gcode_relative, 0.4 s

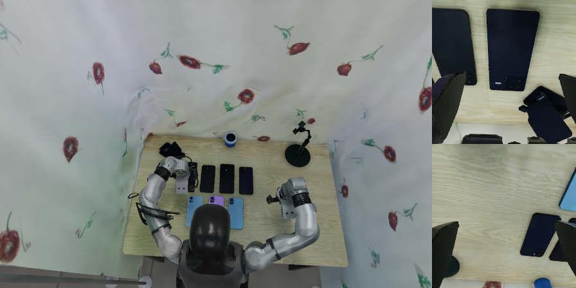R 249 -252 167, 6 1 -100, -18 98 0, 82. L 331 156 115, 13 1 -99, -6 100 0, 81. Camera -86 -6 1206, 48 3 -87, 9 -100 1

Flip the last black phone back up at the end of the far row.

M2
